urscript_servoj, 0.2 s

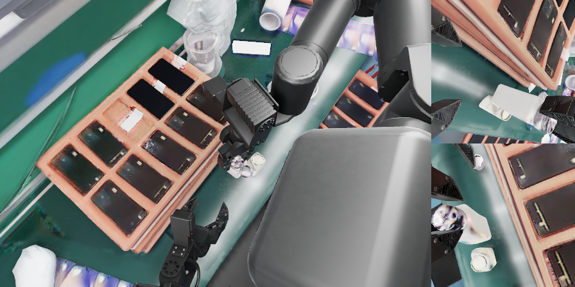R joints -85 -69 99 -159 -169 -28 -76, 217 -134 213, -1 13 -99, -46 -88 -11, 42. L joints -12 58 -53 -139 45 40 -7, 224 -18 110, 13 -79 -60, -93 -31 21, 76. Camera 163 56 844, 18 -30 -94, -86 -52 0
servoj([-1.4892, -1.2070, 1.7354, -2.7693, -2.9420, -0.4880, -1.3343]) # right
rq_move(157) # right
servoj([-0.2067, 1.0166, -0.9256, -2.4282, 0.7785, 0.7030, -0.1191]) # left
rq_move(76) # left

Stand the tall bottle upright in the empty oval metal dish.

servoj([-1.5131, -1.5931, 1.7227, -2.6899, -2.9678, -0.0551, -1.2649]) # right
rq_move(188) # right
servoj([-0.2001, 0.9297, -0.7371, -2.5073, 1.2555, 1.0470, 0.3304]) # left
